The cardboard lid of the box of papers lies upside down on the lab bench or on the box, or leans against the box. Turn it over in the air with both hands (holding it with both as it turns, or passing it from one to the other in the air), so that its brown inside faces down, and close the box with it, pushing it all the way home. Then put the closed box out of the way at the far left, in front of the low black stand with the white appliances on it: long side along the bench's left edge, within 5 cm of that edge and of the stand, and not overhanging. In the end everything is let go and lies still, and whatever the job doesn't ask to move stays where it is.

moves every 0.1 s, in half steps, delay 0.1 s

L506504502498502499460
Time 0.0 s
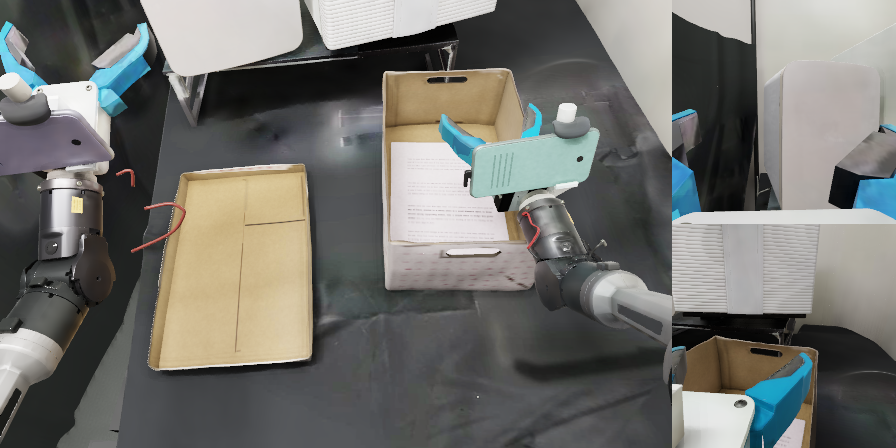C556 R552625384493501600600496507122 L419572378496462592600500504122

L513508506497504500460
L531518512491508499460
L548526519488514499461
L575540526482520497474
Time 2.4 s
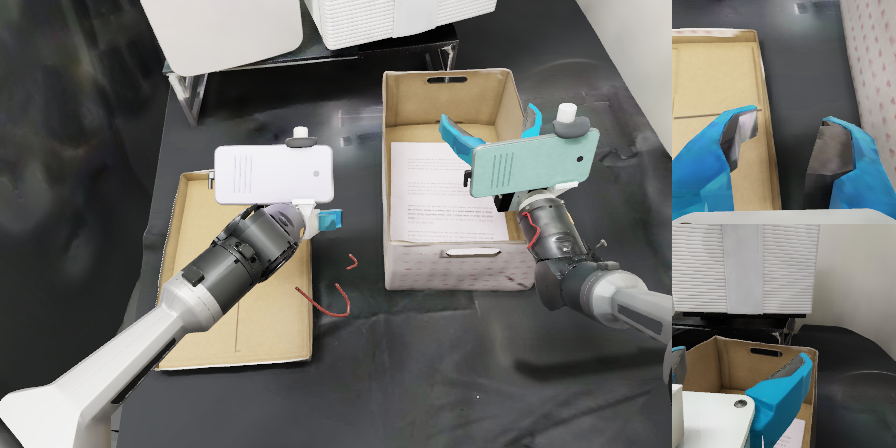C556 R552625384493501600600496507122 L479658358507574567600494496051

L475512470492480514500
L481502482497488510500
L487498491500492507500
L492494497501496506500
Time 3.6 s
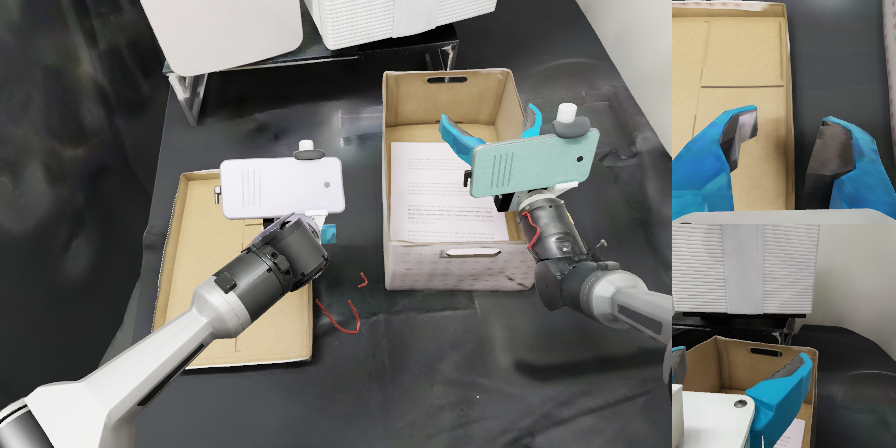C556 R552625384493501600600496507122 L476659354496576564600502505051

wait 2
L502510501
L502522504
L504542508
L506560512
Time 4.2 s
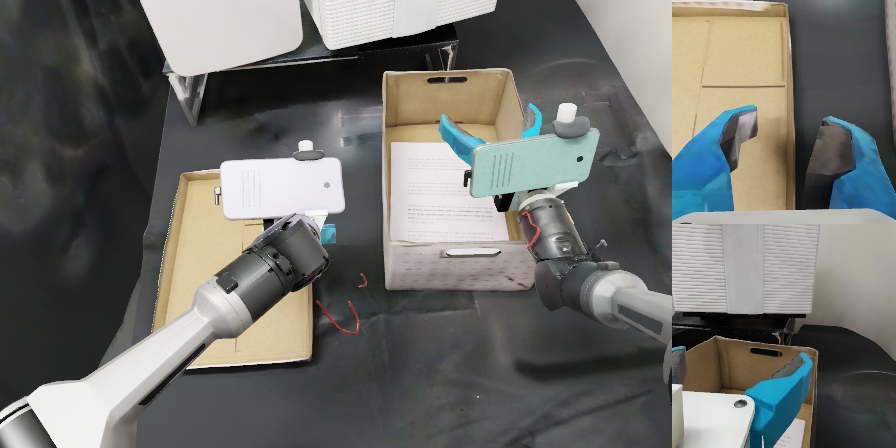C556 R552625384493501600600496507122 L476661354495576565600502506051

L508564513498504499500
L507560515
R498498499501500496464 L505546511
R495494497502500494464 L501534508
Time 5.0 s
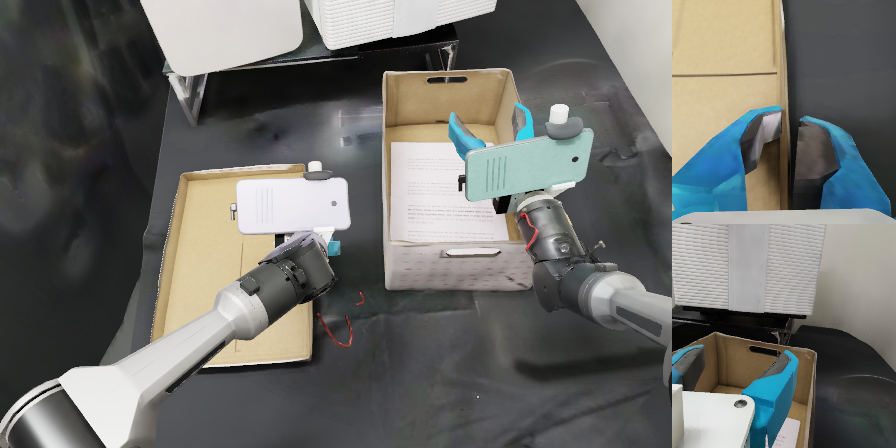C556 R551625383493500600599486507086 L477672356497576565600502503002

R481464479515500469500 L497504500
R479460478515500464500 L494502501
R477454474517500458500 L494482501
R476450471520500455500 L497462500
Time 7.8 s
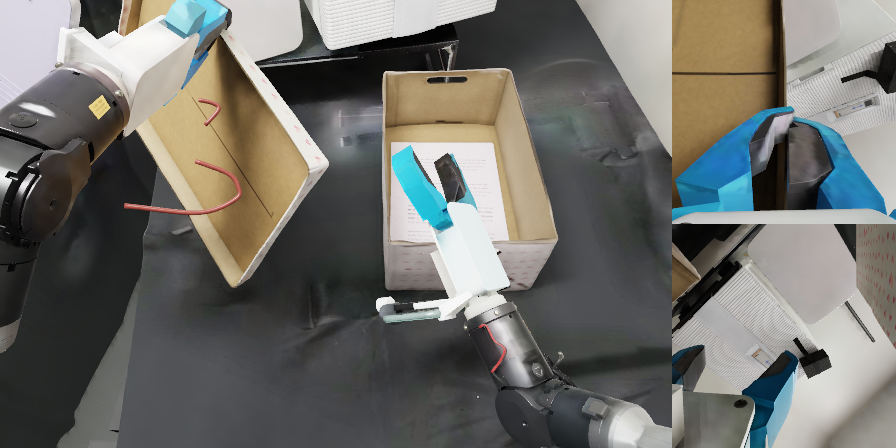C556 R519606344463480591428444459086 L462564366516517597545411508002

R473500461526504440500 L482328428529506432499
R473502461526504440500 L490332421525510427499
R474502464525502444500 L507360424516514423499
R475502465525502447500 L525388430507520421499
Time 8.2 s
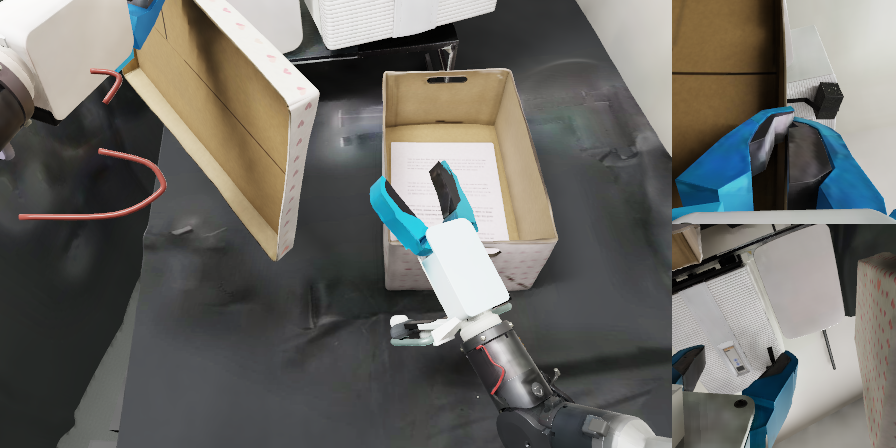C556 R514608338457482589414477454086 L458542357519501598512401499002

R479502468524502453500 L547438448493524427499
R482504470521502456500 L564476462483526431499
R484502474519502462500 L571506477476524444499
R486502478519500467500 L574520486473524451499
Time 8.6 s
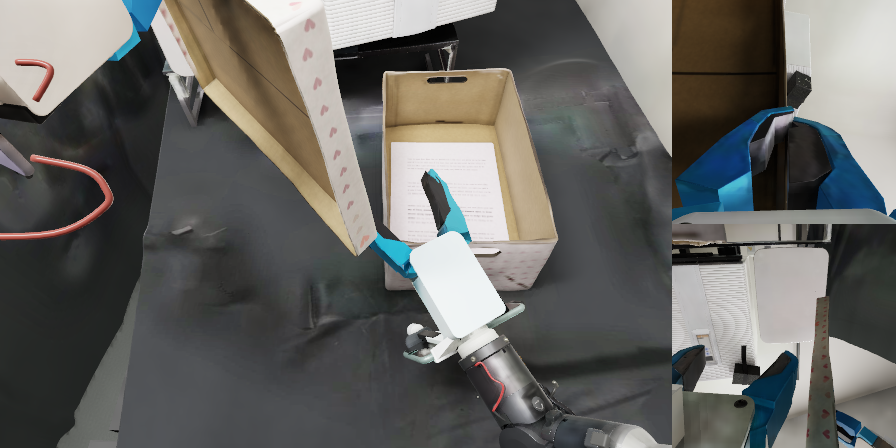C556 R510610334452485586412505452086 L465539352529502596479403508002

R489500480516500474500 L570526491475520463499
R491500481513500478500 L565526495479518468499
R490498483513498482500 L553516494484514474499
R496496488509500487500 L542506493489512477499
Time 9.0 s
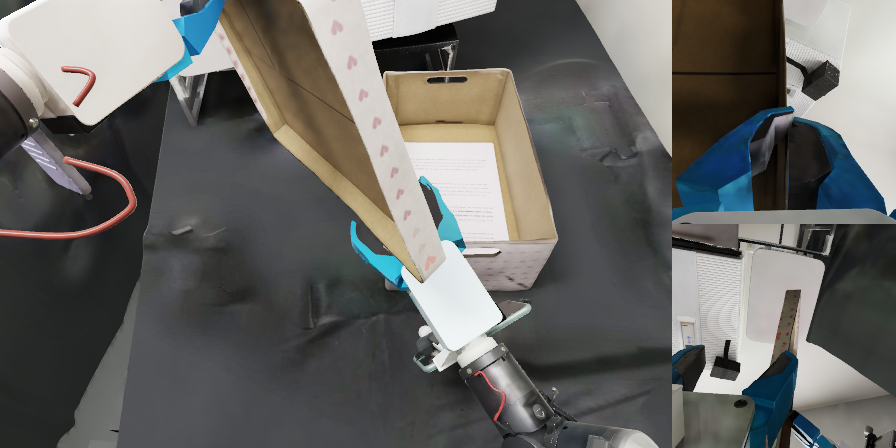C556 R507611331449486585414521453086 L474548353536511593467409524002

R500494493507500493500 L533496492494508484499
R499492492505500496500 L524488490498506486499
R501492496 L517482490501504488499
R502492497 L513478492503504490499
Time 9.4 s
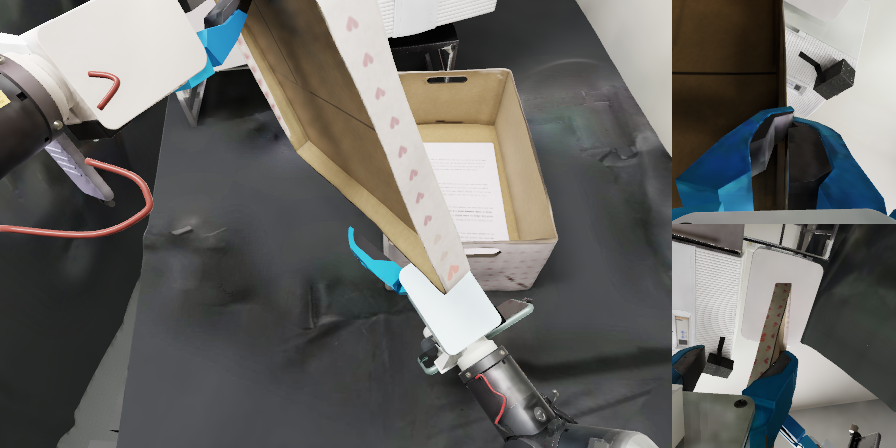C556 R507612330449487585416525453086 L477550352539514591465411529002

R504492498 L510478493503504490499
R504492498 L510476493503504490499
R504492498 L510476493503504490499
R501494498 L507476493504502491499
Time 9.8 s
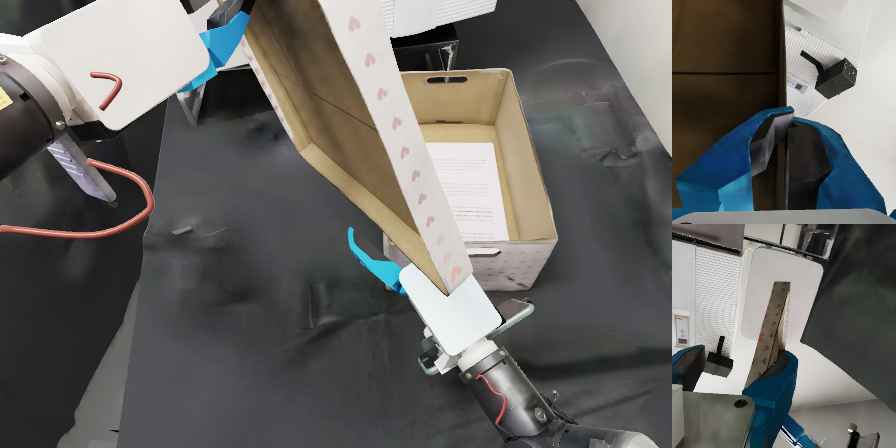C556 R507611330449486585415525453086 L478550352540514591464411530002

L505478493504502491499
L501480496505500493499
L501486496
L499494494
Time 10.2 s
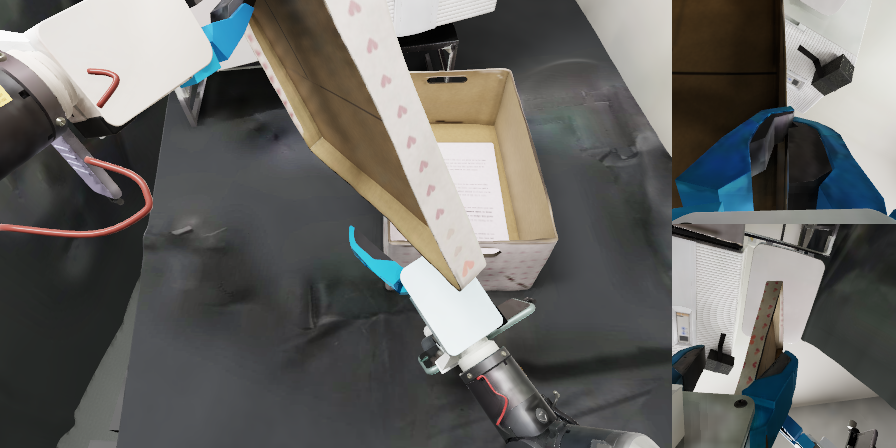C556 R507610330449485585415525453086 L478548352540512591461413529002

L498498496
hold
hold
hold
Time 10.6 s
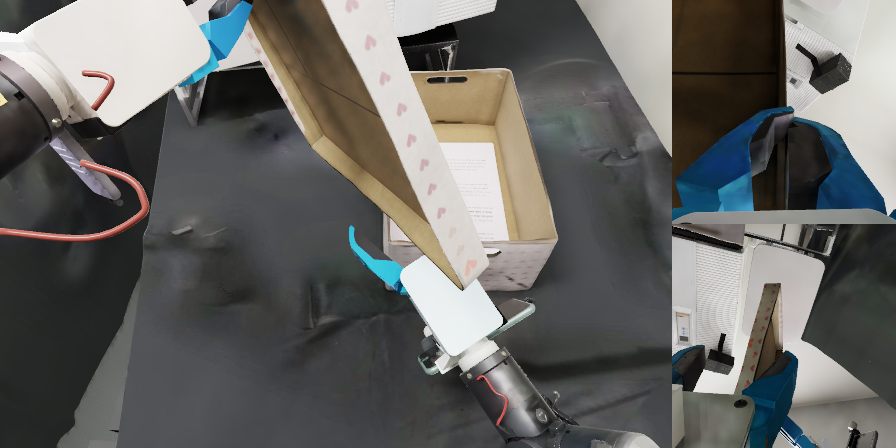C556 R507610330449485585415525453086 L478548352541511591460413528002

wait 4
R494494508
R486486517
R471474531498496499500
R457462540497492500500
R452460540497490500500
R453462535497490500500
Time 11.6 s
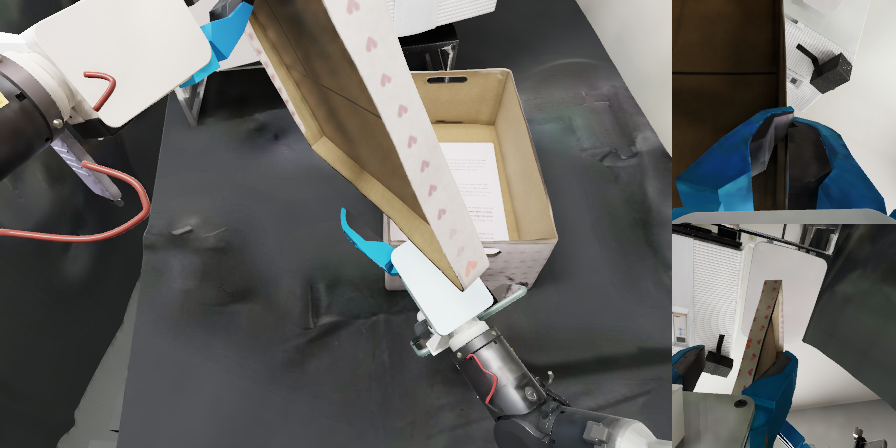C556 R503605336448486585416525452086 L478548352541511591461413528002

R463474528497494500500
R473482520
R485490511497496500460
R491492506497498500460
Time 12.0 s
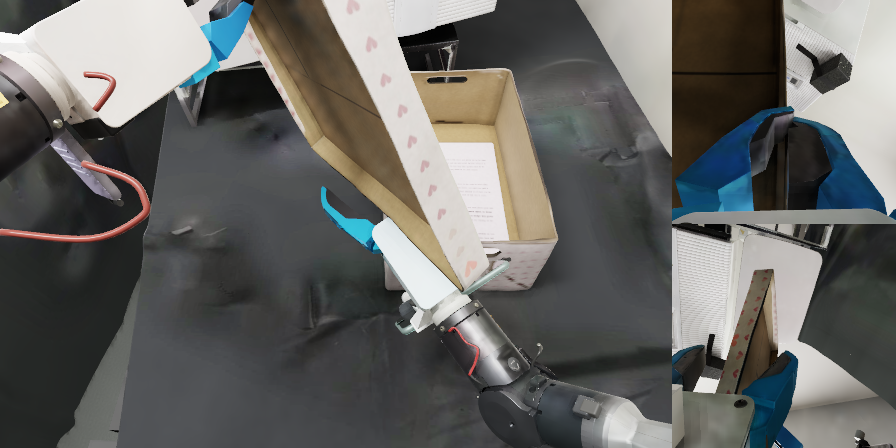C556 R499603340447487584417524451071 L478548352541511591461413528002

R493494503499498502460
R494492501500498500460
R499490502502498501461
R497492500502498501469
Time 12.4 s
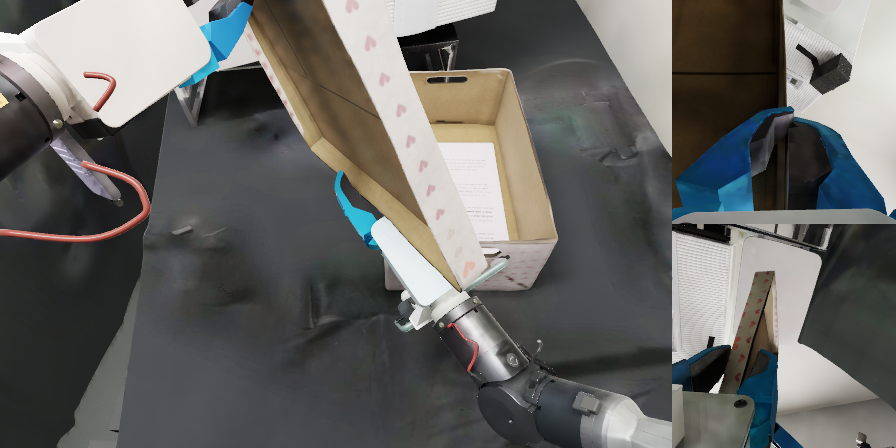C556 R499603341447488584416523450032 L478548352540511591461413528002

R494492498500498500469
R494494498501498498469
R496496499
L503502500
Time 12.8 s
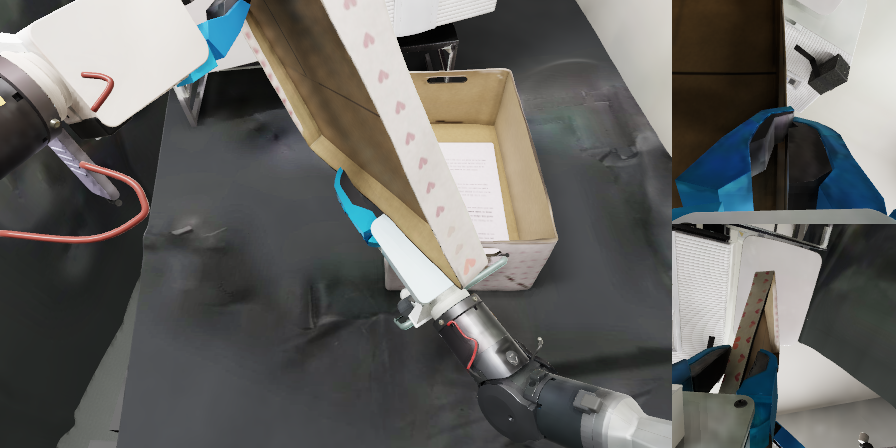C556 R499602341447488584416523450031 L478547352540511591460413528002

R497498498 L504502501
R497498498 L503502500
L503504500499502502539
L501504498499502502539
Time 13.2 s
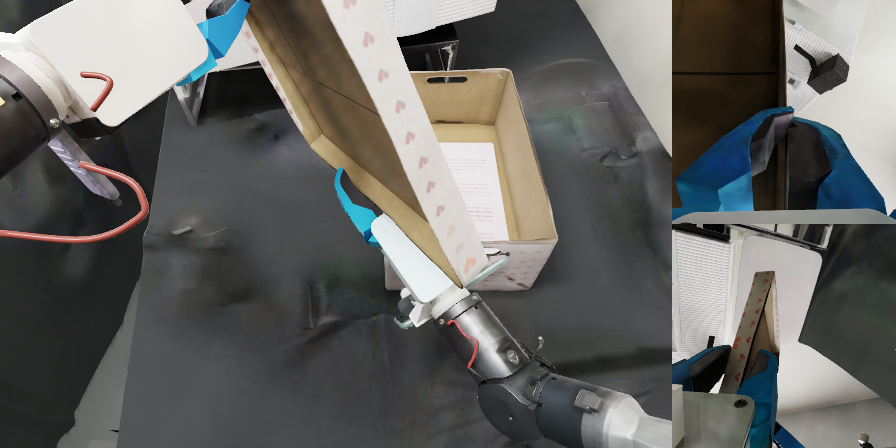C556 R499603341446489584417524450031 L477547352540510591460413527012

R500496497 L477510477499500502527
R501492498 L457518457497502500508
R503486500 L432528440498502503500
R509482504503502507490 L417530431500500507500
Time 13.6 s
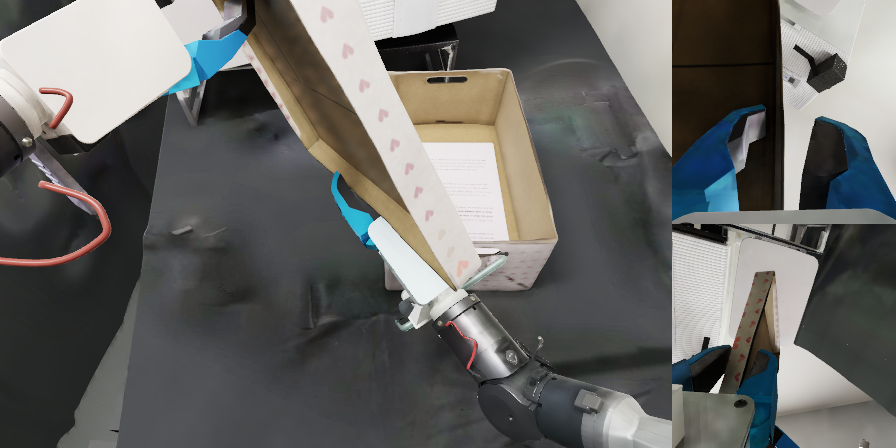C556 R498603340445489583418526449031 L471547345541510591460412527039

R517470510507506507490 L441546463499502522500
R523458516510506510490 L469564495500504534500
R533438523517510510490 L498598538499508553461
R540426526521512512490 L508624565497510567461
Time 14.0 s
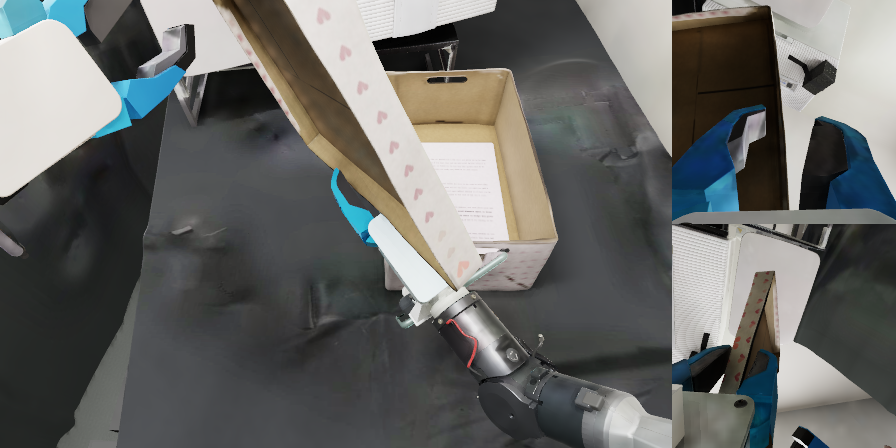C556 R499600342446486583417528451031 L463551341540511591474406523025

R546412528525514510490 L513636578500514576476
R552404530527514510490 L515644582500516579495
R560390530534516507490 L516644578503520583500
R566378527540518506490 L517638573505522582500
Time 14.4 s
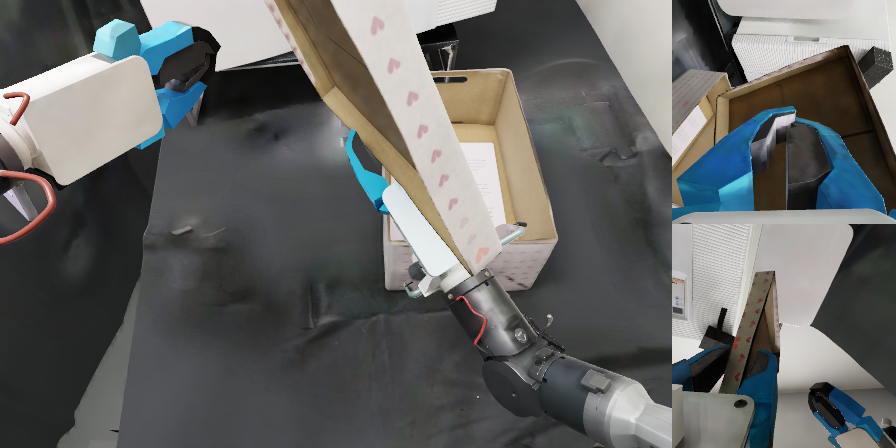C556 R504588346451475584414533460031 L466568351541524588511403521000

R571370524546520501490 L519634567507526583500
R574370520550522496490 L520634561508528582500
R573378518553522484490 L521634554507532581500
R569386517553524474490 L521632549508534579500
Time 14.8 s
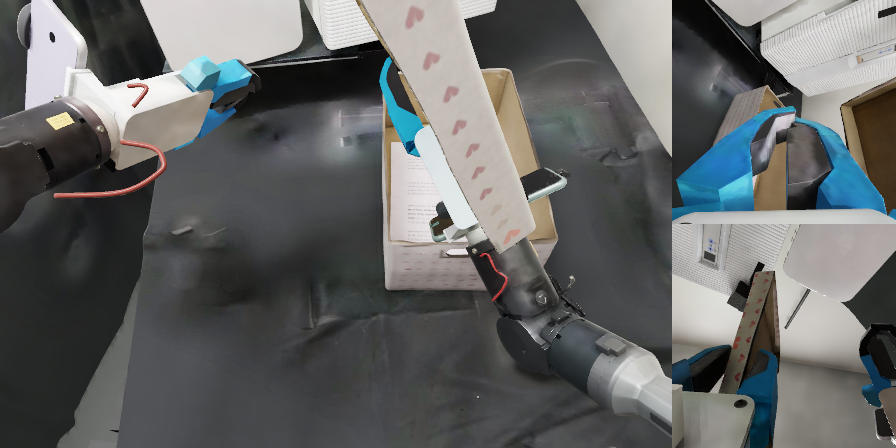C556 R517565351460452578413547484031 L471590362541539582559420508000

R561414521548524463490 L518618540506532571500
R552438527543524457490 L516604533506530561500
R549476542531524449490 L508580523503522544500
R548504554524524446490 L504560515501516533500
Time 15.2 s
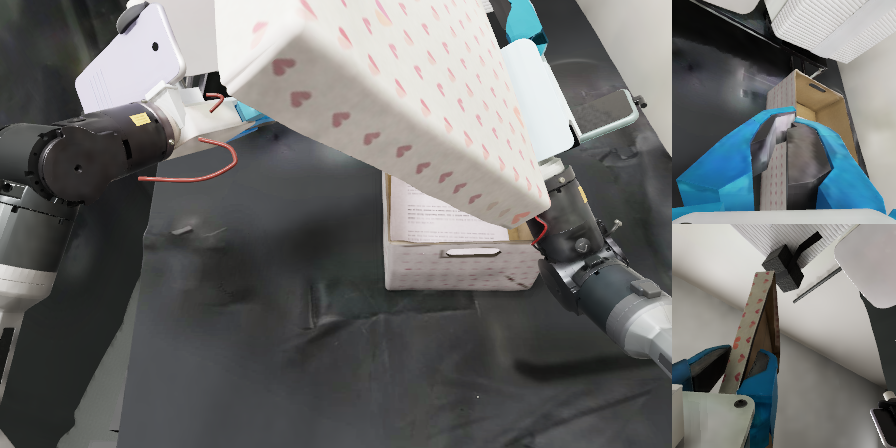C556 R524554354457443570426567508031 L475604367541548578581441494000

R553540567512522445490 L499540509501508520500
R559564576503522443490 L495530504498504513500
R565584578497522446490 L492524501497500508500
R569594576493520451490 L492524501495500507500
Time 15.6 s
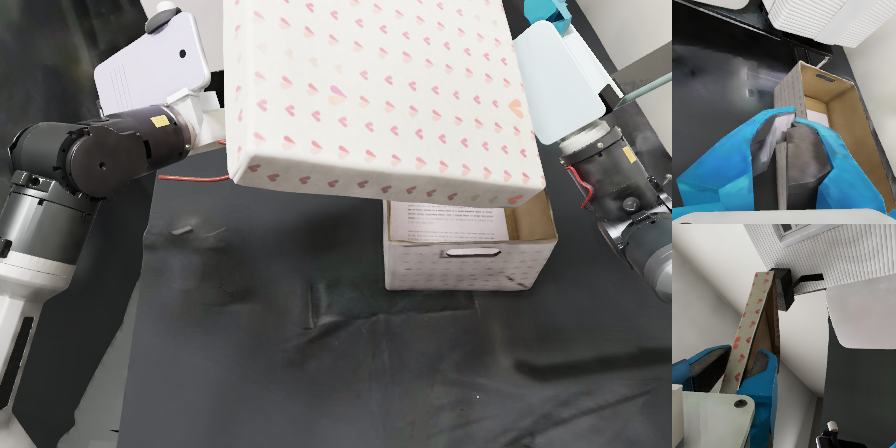C556 R533562367446458573462589524031 L476607368541550576585448488000

R573600569488518457490 L492524501495500507500
R579604566487518464490 L492524501497500505500
R579602558485516470490 L493520500497500505500
R581600555484516471490 L494516501
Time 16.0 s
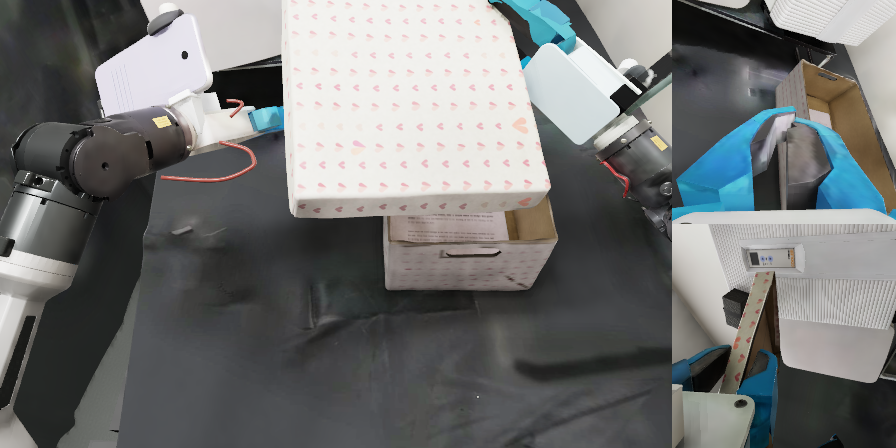C556 R543580376443478579492597522031 L476609368540551576586450489000

R580594547483514476490 L496508499
R577588540484514481490 L497504498
R570578533486512485490 L498504499
R564570528486510488490
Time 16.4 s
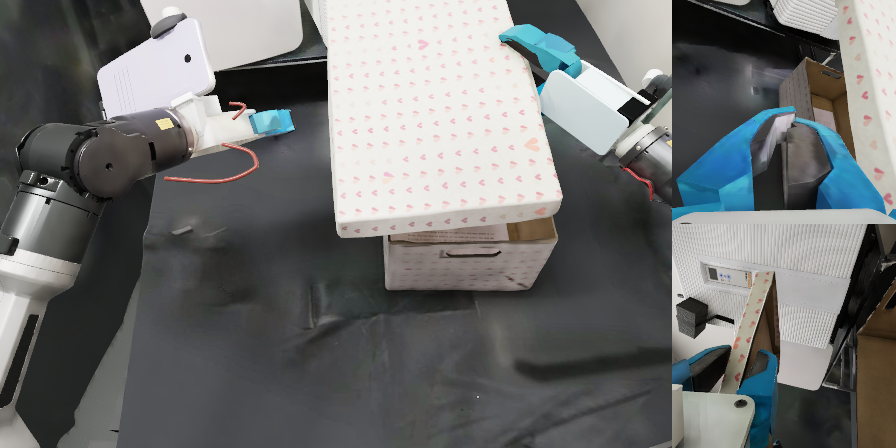C556 R553597382445494583511598514031 L475610368540552576586450489000

R559558524489510492490
R554552521489510495490
R549542518490508497490
R543534516490508500490
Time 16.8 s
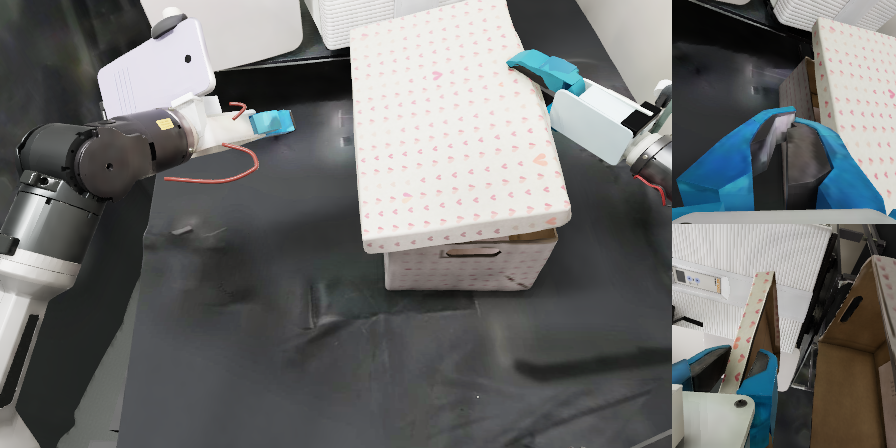C556 R559608384447505584522597509031 L475610368540552576586450489000

R538522512492508504490
R534516512494508505490
R529506511497508508490
R525500510497508510490
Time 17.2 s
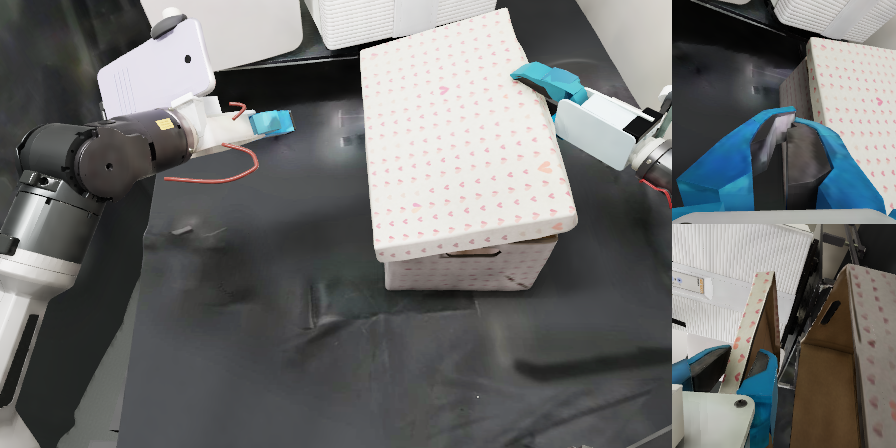C556 R562612385447509585526596507031 L475610368540552576586450489000

R520494509497506510490
R520492509496506512490
R521492508498506513490
R521492508497508515490
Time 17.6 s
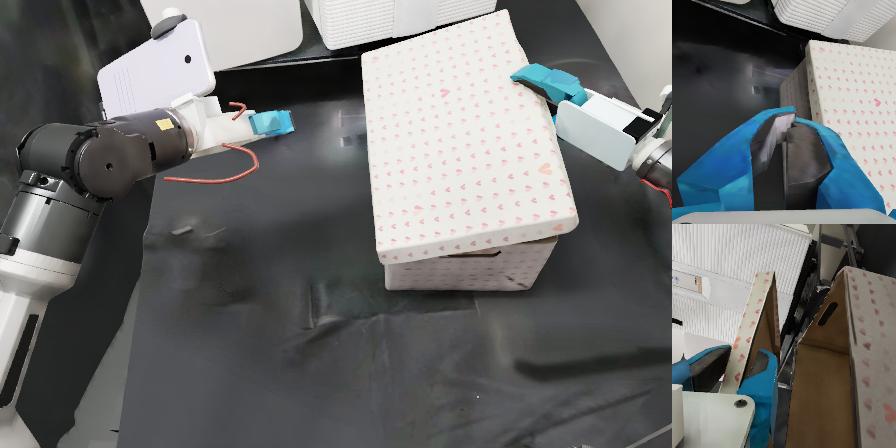C556 R562613385447509585527596506031 L475610368540552576586450489000

R517492507498506513490
R511492505497504510490
R506496502498502506490
hold
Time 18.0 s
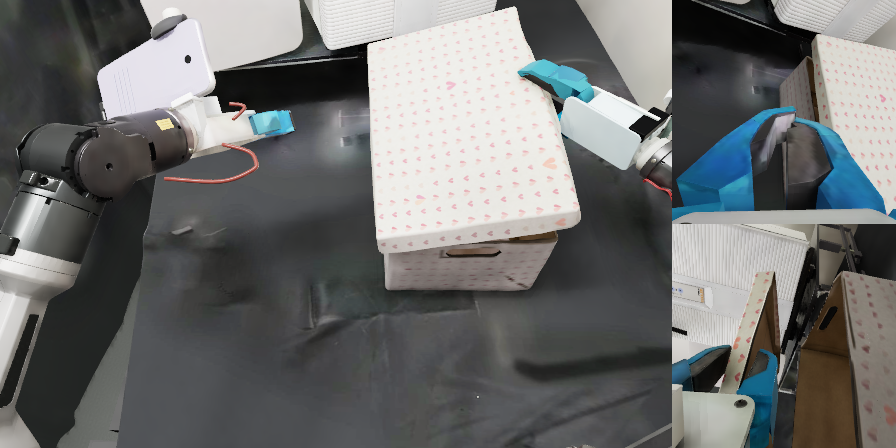C556 R564612386449508586522597505031 L475610368540552576586450489000

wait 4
R497508500
R497514500
R497528500500502497490
R493540500
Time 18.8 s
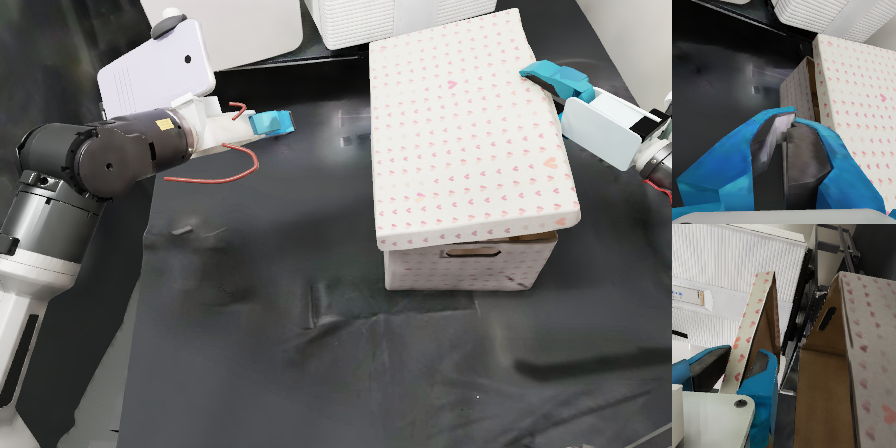C556 R565613386450508586522598504031 L475610368539552576586450489000

R493546500
R492548501501500496490
R489542502
R486534500501498496490
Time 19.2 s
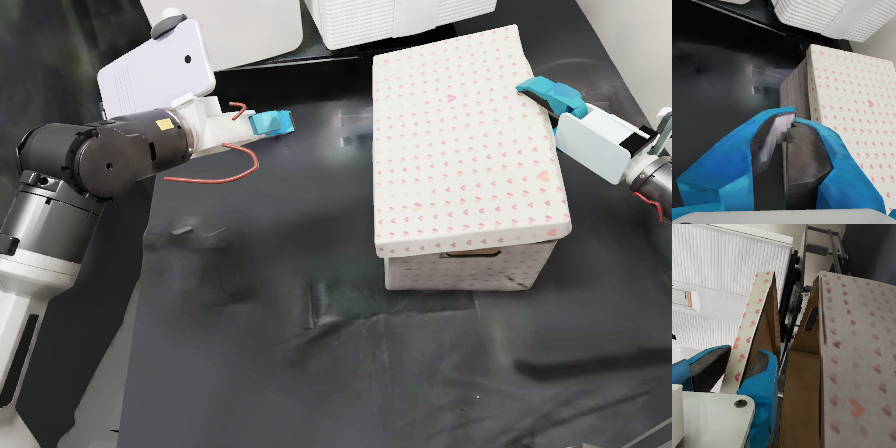C556 R566621386452509587523597502031 L475610368539552576586450489000

R487522498
R487514498
R495510507
R505508513
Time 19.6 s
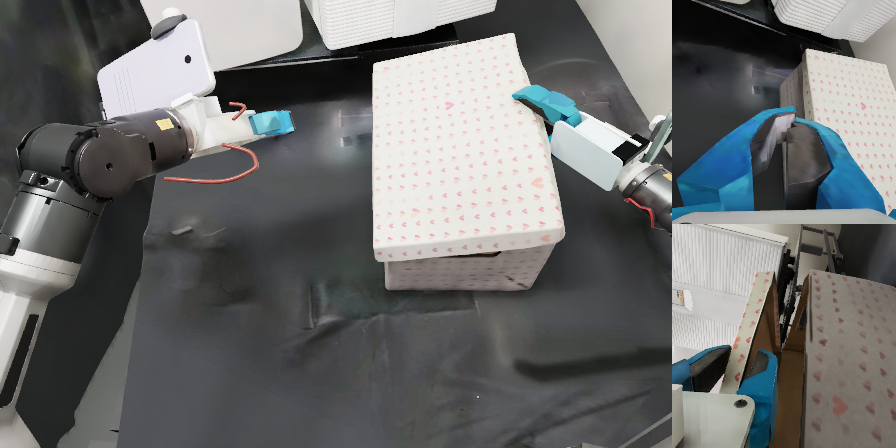C556 R565623386452509587523597502031 L475610368539552576586451489000

R517506522
R523506526
R526506529
R529508528
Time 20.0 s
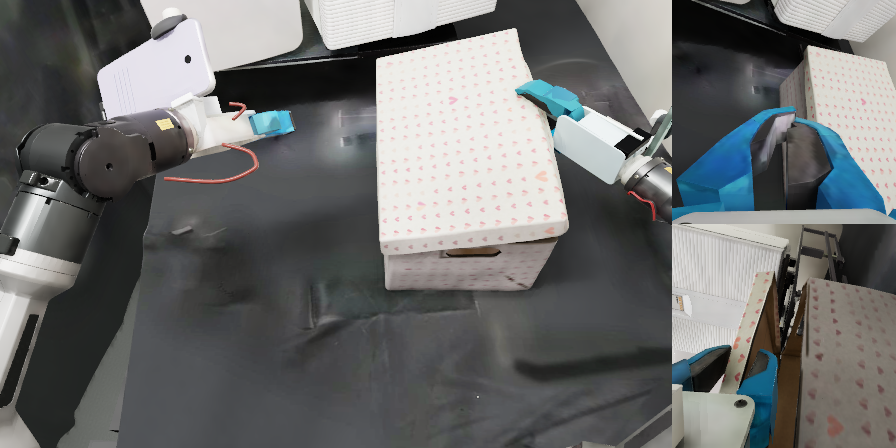C556 R569624391451508587522597503031 L475610368539552576586451489000

R525506523
R523502519
R521504512497500498490 L505500503502502501500
R517510510496500499490 L510500507502502504500
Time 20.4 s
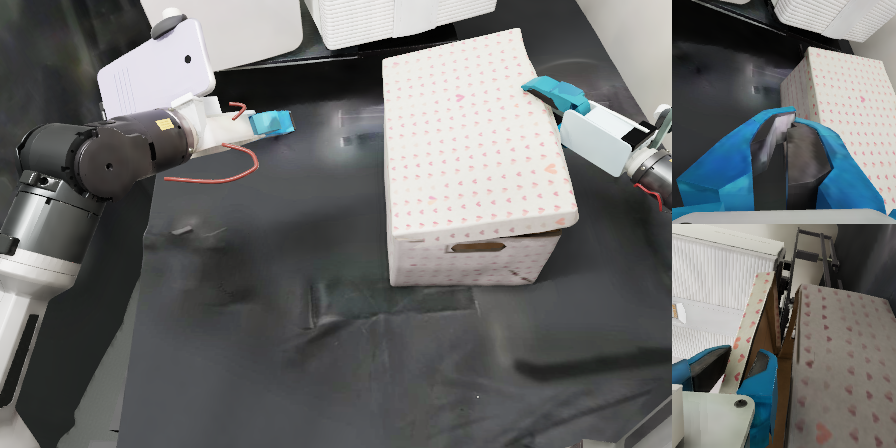C556 R572626394450509586522598502031 L475610368539552576586451489000

R519514508494502501490 L529502518506508509500
R519518508493502503490 L546502528511514513500
R517512507 L567502537517520517500
R515506506 L579498544522524518500
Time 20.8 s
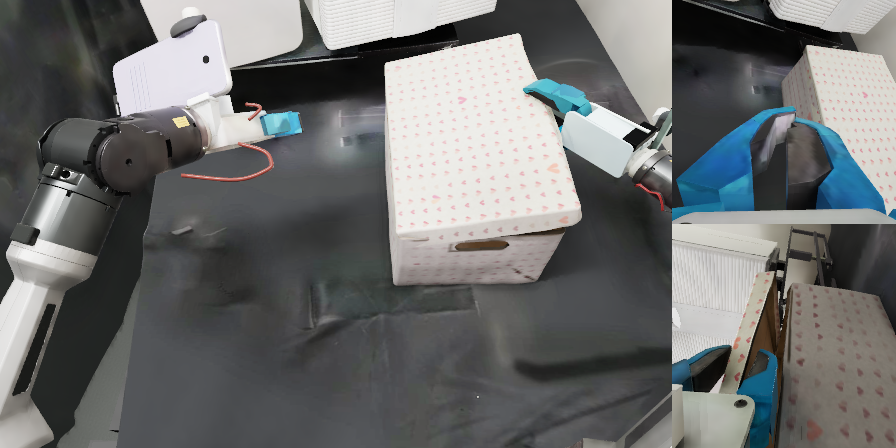C556 R573629395450511586519598499031 L480613371540553574589457483000

R512500504498502499490 L574490540523522516500
R515500503498502499514 L575490539523522516500
R520500502498502499514 L579488537524522517500
R523500502500502497511 L581488535524520517500
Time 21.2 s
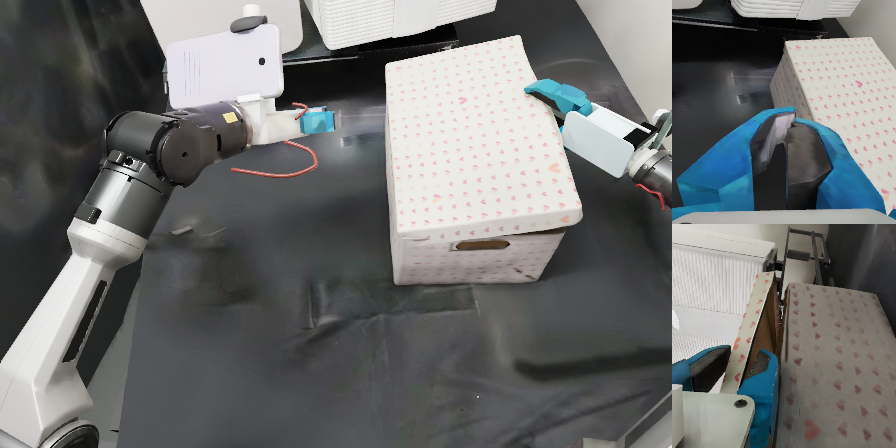C556 R574628395450511586517599498043 L492616377545551573589468468000

R524508500 L583492532524522517500
R524508497500498493500 L587494530526522516500
R521508498500498493500 L582492526526520516500
R513512495496496492500 L586492524526520516500
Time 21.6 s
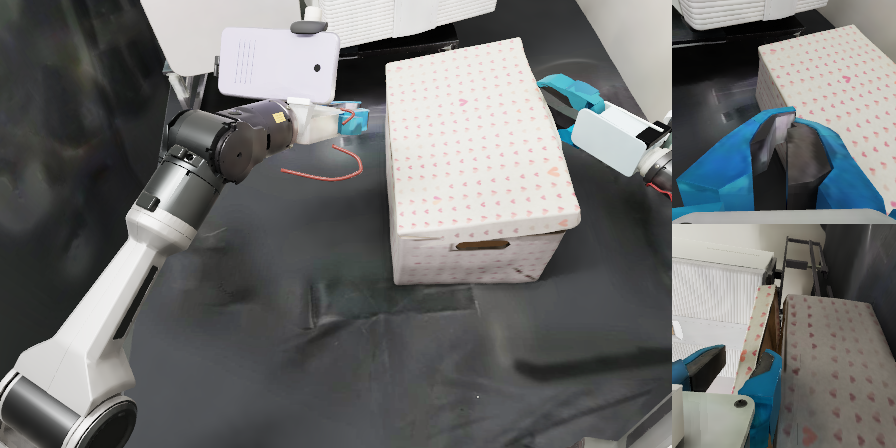C556 R579628396452511587517598497044 L505619381548549573587482454000

R506518495493496490500 L590492522526522516500
R501520496491496489500 L585490519525522513500
R502526497491496489500 L587494513527522514500
R504528498489498487500 L591494510527522514500
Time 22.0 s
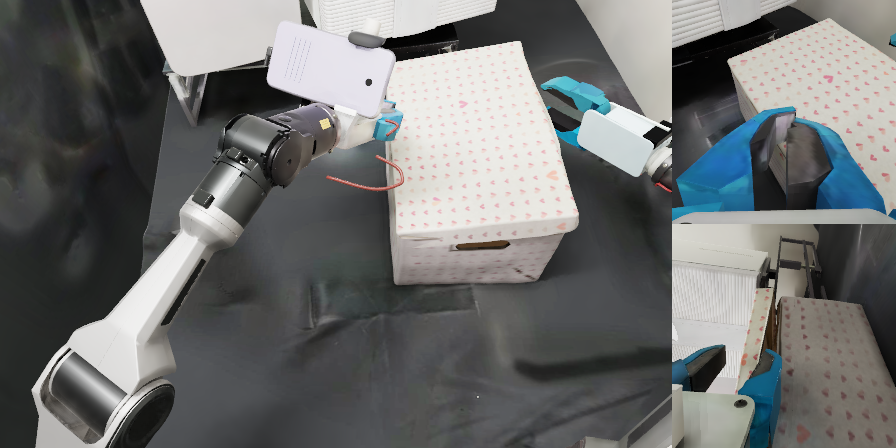C556 R580630395451515586519598493044 L517622384552546571582495443000

R507526497489498487500 L589492506525520513500
R510526500489498487500 L590494505525520513500
R514524500492498487500 L590494500528520512500
R513522502492498487500 L583492500526518511500
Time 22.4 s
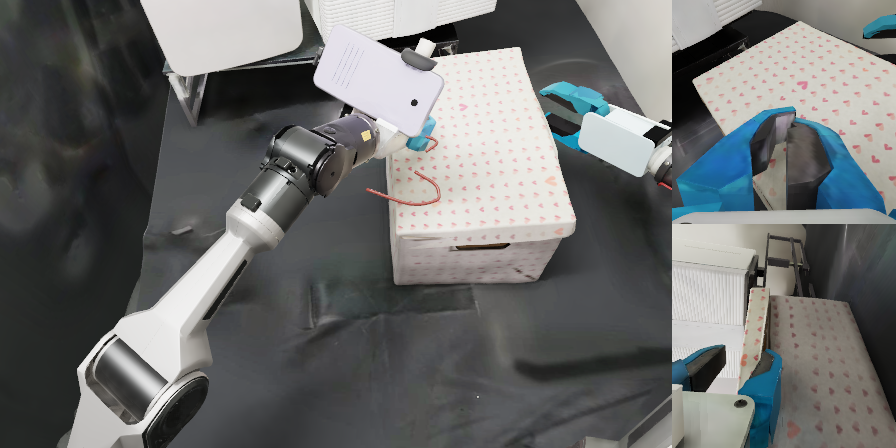C556 R582633395451521585522597488044 L531626384557544570575509434000

R519520504495500489500 L583494497525518510500
R527518507497500490500 L581494496525518510500
R528522502496500492500 L567504496523516506500
R525522496496498492500 L552514495519512504500
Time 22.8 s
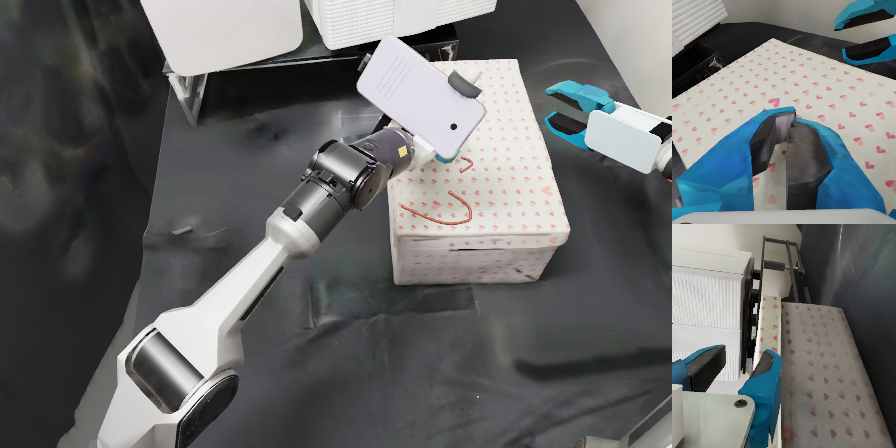C556 R585634396452523585523596487044 L543630383560541568567520428000

R515524486496496492500 L533522499513508502500
R508522481496496492500 L519528501510504500500
R501520481497496493500 L512524501506502499500
R499520480497496493500 L508522499
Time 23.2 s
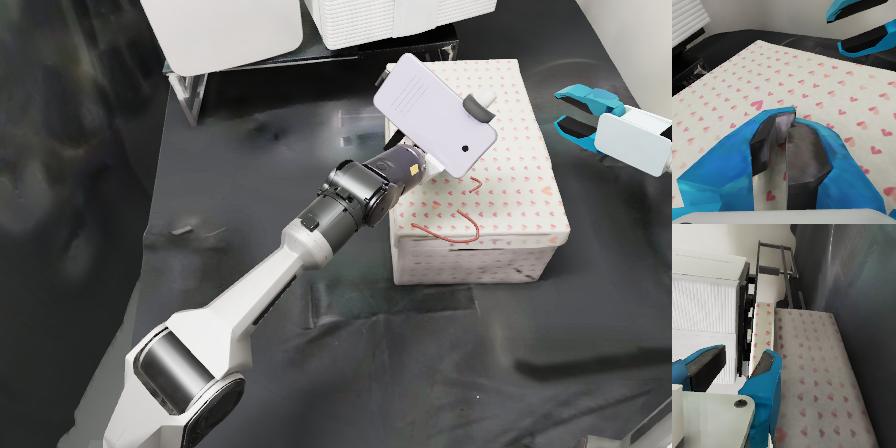C556 R589635395453524585523596485044 L546634384562537569565525428000

R497522480497496493500 L505530496
R497520480497494493500 L506534495
R497518480499494492500 L506540495
R494514484499494492500 L505540493
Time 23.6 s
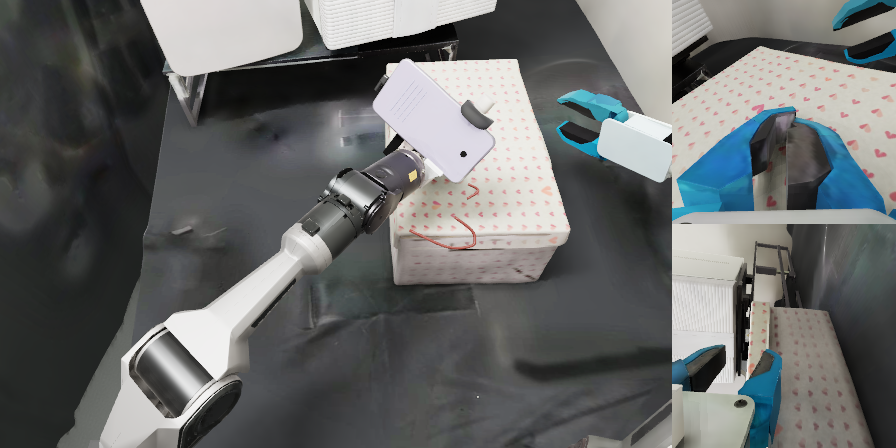C556 R589636393452525584522596484044 L546634384563534570565526428000

R494516484499496492500 L503546492495502504500
R496518482497496493500 L503552492494502505500
R496518482499496492500 L503554492494500505500
R496512485499494492500 L503554492493500507500
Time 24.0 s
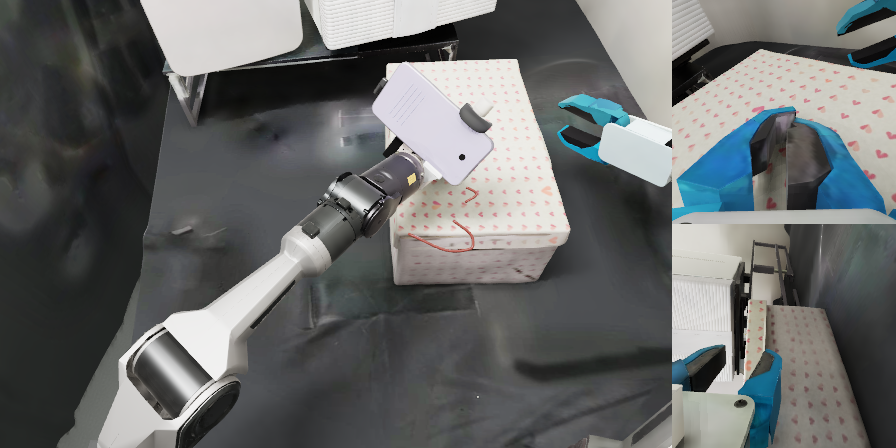C556 R590638392452526584522596483044 L546634384564532570565526429000

R495510487500494490500 L503556492491500506500
R491508489500494493500 L501556491491500509500
R491506491500496493500 L501554491491500509500
R493506493500496493500 L501556491490500507500
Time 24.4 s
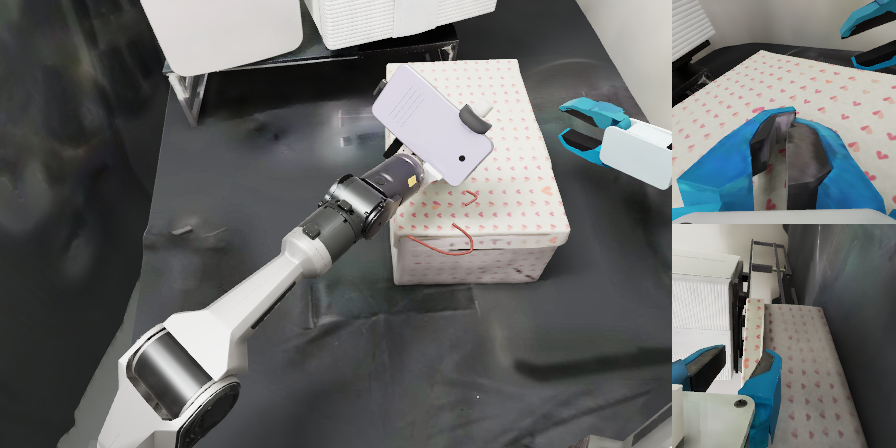C556 R590638391452526584522596483044 L546634384563532570565526429000

R493506493500496493500 L501556491490502507500
R495506494500496493500 L501552491491502506500
R496504495499498494500 L500550493493500507500
R497502498 L500550493491500506500
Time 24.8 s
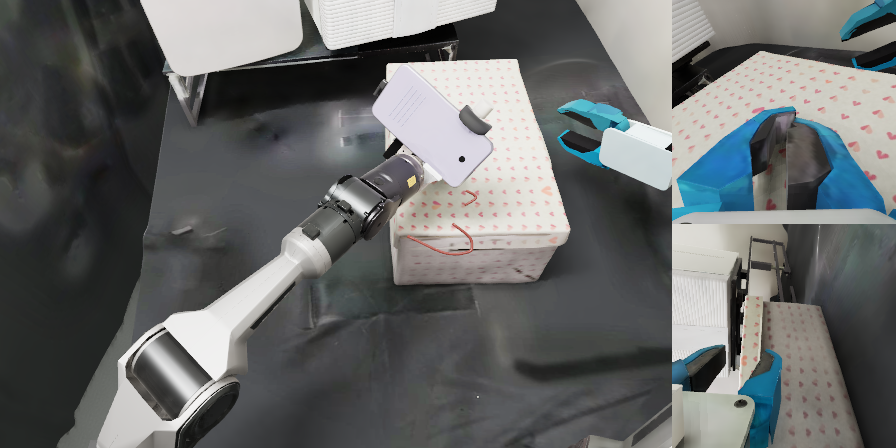C556 R589639390451527583525595483044 L546634384564531570565527429000

L501550491490500507500
L501550491490500507500
L500550493490500507500
L500548493490500507500
L500546493491500506500
L500540493493500507500
R503504500500500500485 L502522494493500507500
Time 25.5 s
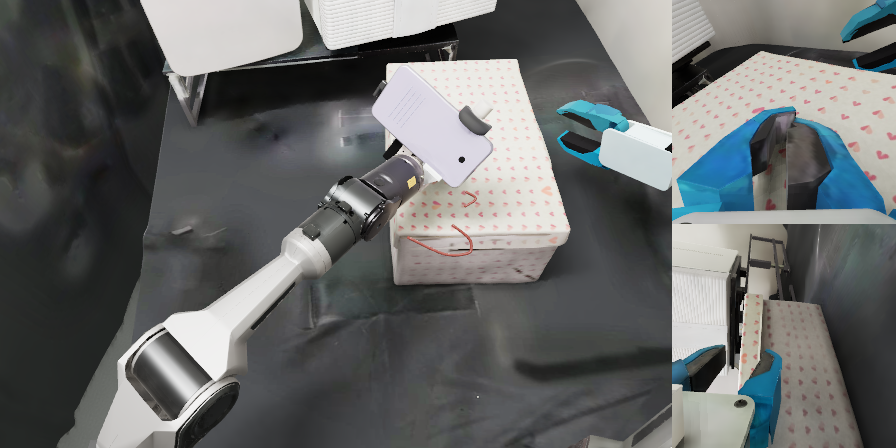C556 R589639390451528583526595483044 L546634384564531570565526429000

R501504498500500500485 L500506493491500506500
R500510497500500500493 L490476493486498502500
R497514498 L479450495482496497500
R496518495499502502500 L450452499473488486500
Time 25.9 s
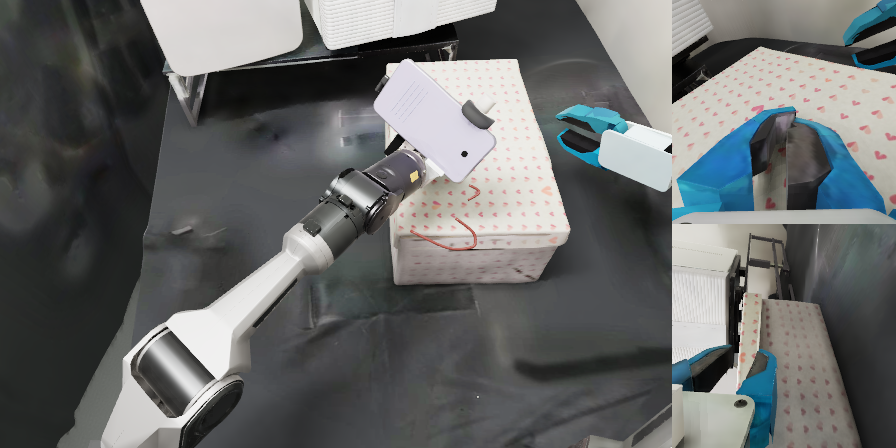C556 R589640389451528583526595483029 L546634383562538568565523428000

R496522495 L425454506467480474500
R498524496498506503500 L402456514461472462500
R498522496499506504500 L383456520457466457500
R500520497499506504500 L379456522458464455500
